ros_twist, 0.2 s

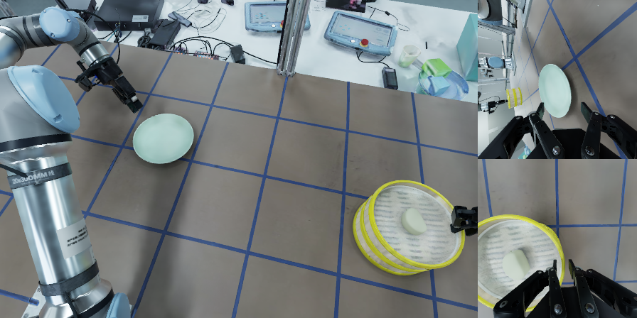R 462 -496 123, 0 -1 -100, 0 -100 1, 30. L 659 445 75, -38 -66 -65, 32 56 -76, 80. Camera 154 -10 785, 49 11 -87, 23 -97 1

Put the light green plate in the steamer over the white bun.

right_twist: {linear: {x: -0.006, y: -0.006, z: 0.110}, angular: {x: 0.00, y: 0.00, z: 0.00}}
right_gripper: {position: 0.030}
left_twist: {linear: {x: 0.000, y: 0.000, z: 0.000}, angular: {x: 0.00, y: 0.00, z: 0.00}}
left_gripper: {position: 0.080}
